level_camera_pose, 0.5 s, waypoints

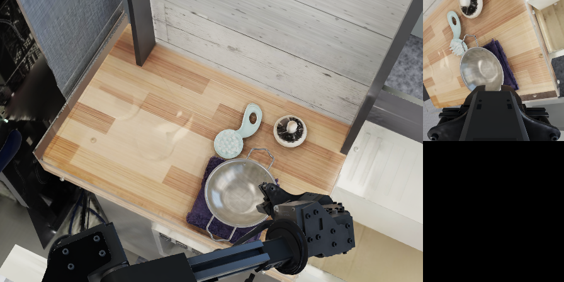R 77 747 227, -30 88 38, 55 48 -68, 23. Camera 844, 0 92 40, 100 0 0
R519687307470588538555548432023

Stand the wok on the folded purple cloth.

done
